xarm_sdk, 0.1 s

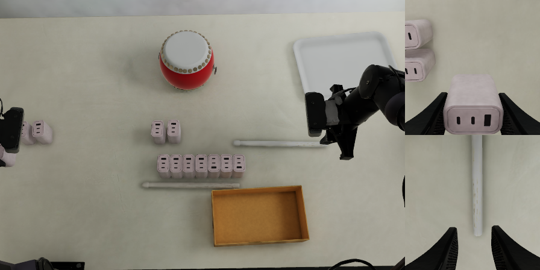R 347 -267 92, 0 17 -99, 100 4 0, 29. L 260 446 110, 0 0 -100, -99 -11 0, 43. Camera 17 -13 858, 38 3 -93, 5 -100 -1
right.set_servo_cartesian([347.5, -266.6, 92.2, 179.8, -9.5, 92.5])
right.set_gripper_position(245)
left.set_servo_cartesian([260.2, 445.9, 110.2, -179.7, 0.1, -84.0])
left.set_gripper_position(368)

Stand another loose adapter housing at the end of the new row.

right.set_servo_cartesian([347.6, -266.6, 92.2, 179.7, -9.5, 92.5])
right.set_gripper_position(254)
left.set_servo_cartesian([278.3, 374.2, 125.7, -179.6, 0.1, -84.4])
left.set_gripper_position(282)
